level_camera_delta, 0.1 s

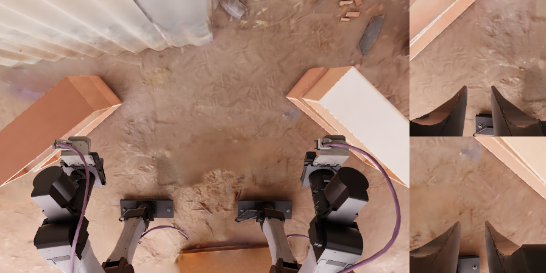R 260 697 -201, 9 85 52, 99 -12 2, 25. L -323 703 -213, -9 87 49, 100 10 1, 24. Camera 999, -3 98 -20, 100 3 0

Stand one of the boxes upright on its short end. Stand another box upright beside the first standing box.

R524505494505496474499 L480498495508506526495
